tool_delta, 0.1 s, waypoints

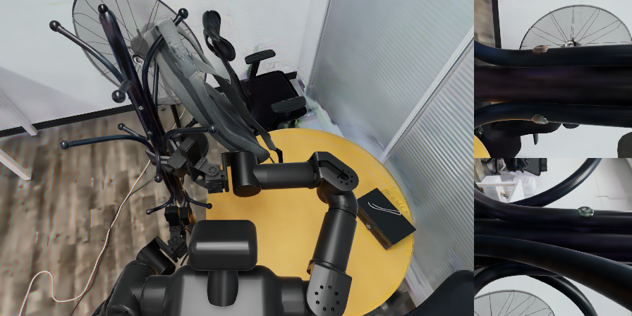R -257 697 510, -84 -2 54, 54 -2 84, 59. L -245 1014 505, -10 13 99, 99 0 10, 32. Camera 1334, -2 83 55, 100 2 0

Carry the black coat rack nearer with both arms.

R509487486505503501489 L515501484500506498468
